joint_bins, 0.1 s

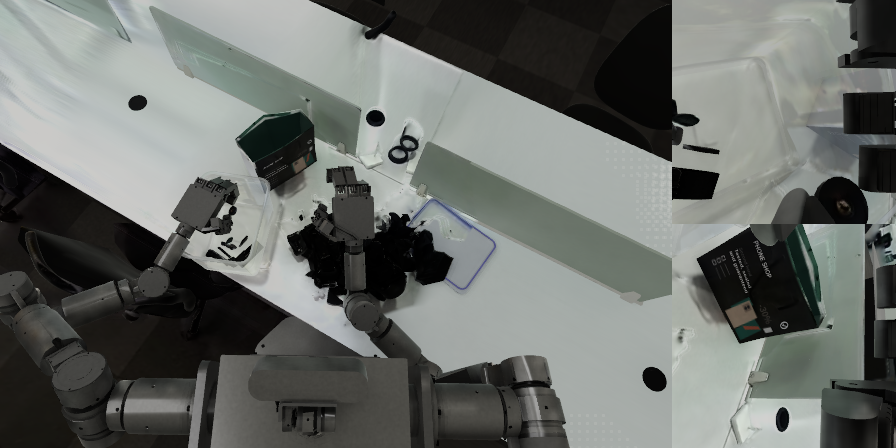R joints -103 124 -153 94 45 42 94, 498 -17 369, 58 44 -68, -80 46 -38, 55, tips -60 -59 141, -73 -122 139, -49 -141 138, -6 -90 63. L joints -142 -39 -6 110 54 -41 65, 508 277 237, 6 -29 -96, 100 2 6, 23, tips -57 91 120, -60 124 119, -31 134 120, -11 105 32. Camera 46 -25 1348, 35 -1 -94, 2 -100 1

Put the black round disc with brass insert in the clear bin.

128 128 128 128 128 128 128 116 128 128 128 128 128 128 128 128 128 128 128 128 128 128 128 128 128 128 128 84 128 126 130 127 131 130 126 133 129 128 128 128
